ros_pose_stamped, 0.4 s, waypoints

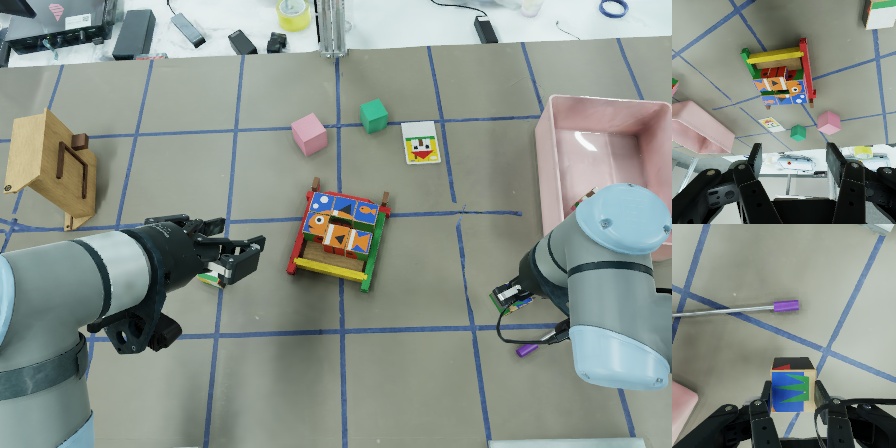R 349 -298 106, 1 0 -100, -40 92 0, 45. L 394 125 293, 50 -42 -76, 49 86 -15, 65. Camera 177 -20 801, 41 3 -91, -2 -100 -4
right_pose: {position: {x: 0.3490, y: -0.2979, z: 0.1060}, orientation: {x: -0.202, y: 0.979, z: 0.000, w: 0.003}}
right_gripper: {position: 0.0449}
left_pose: {position: {x: 0.3945, y: 0.1253, z: 0.2935}, orientation: {x: 0.214, y: 0.912, z: -0.155, w: 0.313}}
left_gripper: {position: 0.0651}

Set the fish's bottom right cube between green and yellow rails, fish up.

right_pose: {position: {x: 0.4205, y: -0.1480, z: 0.1237}, orientation: {x: -0.461, y: 0.887, z: 0.000, w: 0.003}}
right_gripper: {position: 0.0054}
left_gripper: {position: 0.0648}
